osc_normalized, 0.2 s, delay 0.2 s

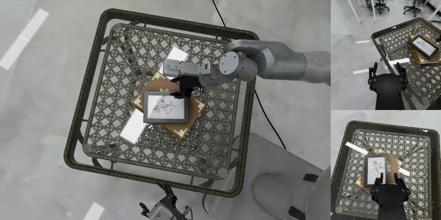R 577 -92 117, 54 27 -80, 46 -89 0, 39. L 464 237 142, 80 -12 -59, -15 -99 0, 69. Camera 481 136 937, 10 -17 -98, -86 -51 0

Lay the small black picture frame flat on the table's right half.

[0.005, 0.028, -0.007, 0.009, 0.026, 0.014, -0.14, 0.000, 0.000, 0.000, 0.000, 0.000, 0.000, -1.00]
